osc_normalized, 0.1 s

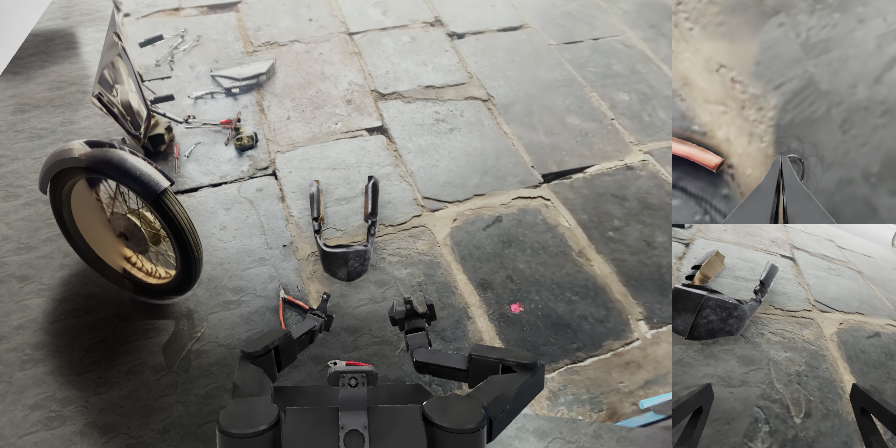R 440 -229 301, 93 -2 -38, 9 -95 28, 99. L 497 57 44, 53 -22 -82, -38 -93 1, 1. Camera -82 49 1559, 55 -3 -83, -2 -100 2

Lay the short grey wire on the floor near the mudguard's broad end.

[0.000, 0.000, 0.000, 0.000, 0.000, 0.000, -0.98, 0.006, 0.003, -0.029, 0.000, 0.000, 0.000, 1.00]
